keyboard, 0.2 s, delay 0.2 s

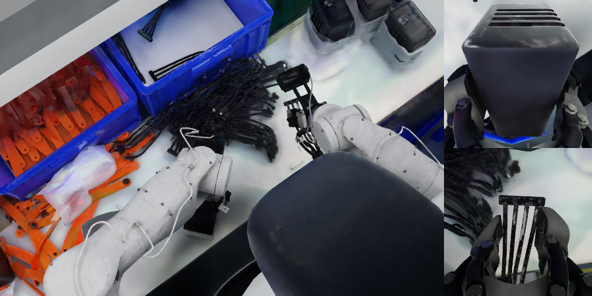R 183 1203 450, -24 84 49, 90 0 43, 39. L -36 1223 238, 0 100 -1, 98 0 -22, 77. Camera 1298, 0 96 28, 100 0 0

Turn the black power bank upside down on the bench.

R> x39 L> x41
